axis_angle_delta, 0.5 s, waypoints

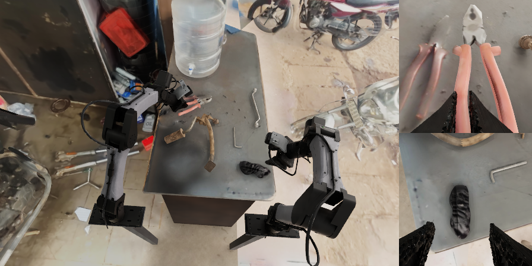R 231 -283 155, 18 52 -83, 95 -31 1, 64. L 527 85 73, 34 -57 -75, -84 -53 3, 15. Camera -162 -9 922, 53 1 -85, 6 -100 2

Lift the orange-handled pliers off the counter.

right position: 0.4 0.8 0.4; rotation: -0.37 0.25 0.90 4.4; gripper: 6.5
left position: 0.0 0.0 9.5; rotation: -0.51 -0.86 -0.06 4.4; gripper: 0.0
